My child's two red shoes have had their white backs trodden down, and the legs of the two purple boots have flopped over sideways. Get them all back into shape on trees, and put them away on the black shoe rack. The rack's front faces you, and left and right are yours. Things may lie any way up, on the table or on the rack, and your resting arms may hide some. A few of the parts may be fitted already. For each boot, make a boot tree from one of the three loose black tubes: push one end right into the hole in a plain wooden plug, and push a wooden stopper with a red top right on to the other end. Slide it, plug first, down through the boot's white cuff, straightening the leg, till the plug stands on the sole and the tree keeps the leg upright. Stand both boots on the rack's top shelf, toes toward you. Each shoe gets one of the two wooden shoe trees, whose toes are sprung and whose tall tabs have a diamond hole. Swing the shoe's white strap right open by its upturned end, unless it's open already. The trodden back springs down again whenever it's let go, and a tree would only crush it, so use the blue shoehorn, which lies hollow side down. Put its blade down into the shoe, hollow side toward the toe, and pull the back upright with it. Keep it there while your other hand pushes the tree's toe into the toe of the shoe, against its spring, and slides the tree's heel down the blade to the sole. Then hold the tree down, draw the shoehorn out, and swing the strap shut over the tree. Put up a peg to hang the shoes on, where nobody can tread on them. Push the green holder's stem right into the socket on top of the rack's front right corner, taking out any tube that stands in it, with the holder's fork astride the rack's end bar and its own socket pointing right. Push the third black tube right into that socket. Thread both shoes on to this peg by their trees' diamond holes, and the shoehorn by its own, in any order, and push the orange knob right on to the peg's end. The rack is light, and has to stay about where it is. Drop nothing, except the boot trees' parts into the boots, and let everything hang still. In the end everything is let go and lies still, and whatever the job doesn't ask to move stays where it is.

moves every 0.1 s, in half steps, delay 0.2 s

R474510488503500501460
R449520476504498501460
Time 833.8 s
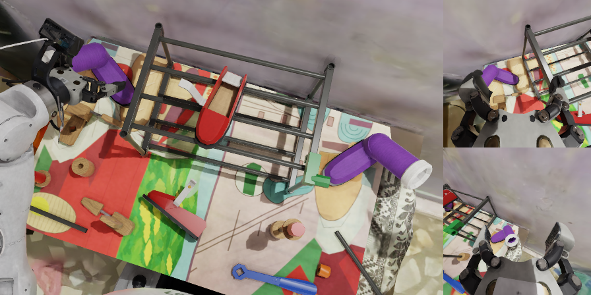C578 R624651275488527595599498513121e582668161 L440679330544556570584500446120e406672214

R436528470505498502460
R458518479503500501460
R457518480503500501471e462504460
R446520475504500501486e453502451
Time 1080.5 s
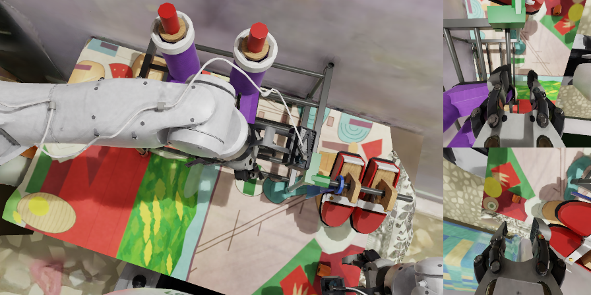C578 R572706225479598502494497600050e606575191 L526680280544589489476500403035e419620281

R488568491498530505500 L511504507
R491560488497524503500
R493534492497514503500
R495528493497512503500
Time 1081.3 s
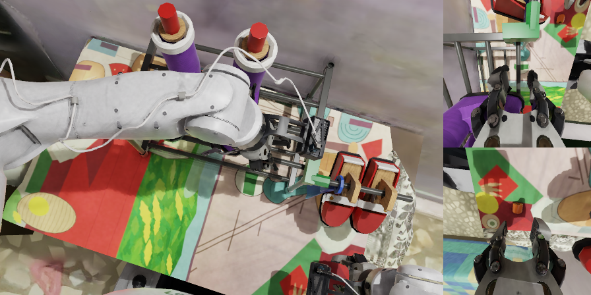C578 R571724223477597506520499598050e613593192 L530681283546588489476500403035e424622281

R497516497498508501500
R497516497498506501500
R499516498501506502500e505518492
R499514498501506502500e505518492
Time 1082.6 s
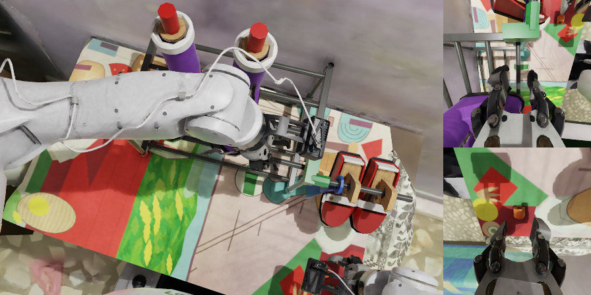C578 R570731222477597507529500596050e614601194 L531682283546588489476500403035e425622281

R490526497 L511526496
R493522498 L508520499
R493520498 L506518498
R496514499 L506514498
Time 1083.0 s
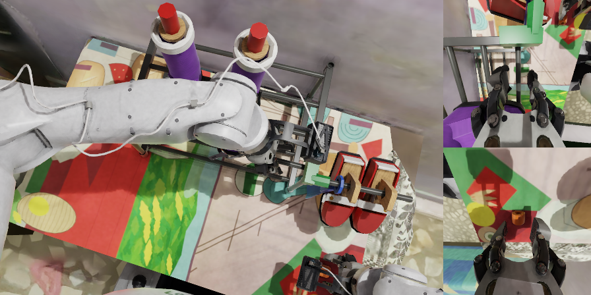C578 R569737223477597507529500596050e613605197 L534687282546588488476500403035e427624280

R496512499 L506512498
R496512501 L506512500
R494514500 L504512501
R494512500 L504512499
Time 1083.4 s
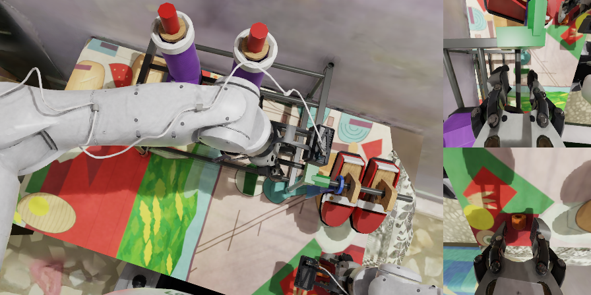C578 R568739223477597507529500596050e613607200 L535690281546588488476500403035e429626280

R496506499 L502508499
Re496498512
Re496496512
hold
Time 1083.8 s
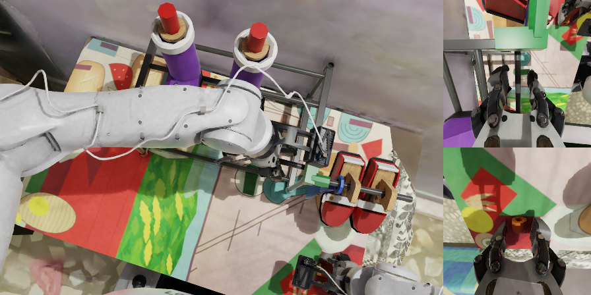C578 R567741223476597507529500596050e612608201 L535691281546588488476500403035e429626280

hold
hold
R503500501502500499460 L501500502502500499465
R502500499500500500460 L501500502502500499465
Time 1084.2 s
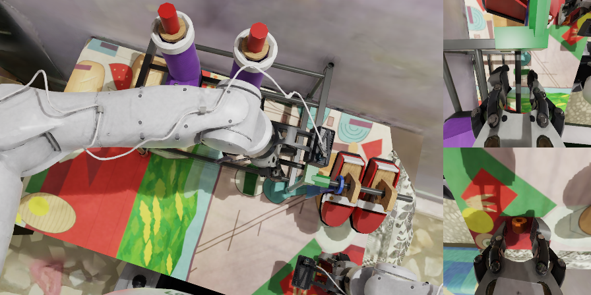C578 R567741223476597507529500596050e612608202 L535691281546588488476500403035e429626280

R499500498500500500463 L499500498500500500478
R500500500500500500472 L500500500500500500488
R500500500500500500472 L500500500500500500488
R500500500500500500472 L500500500500500500488
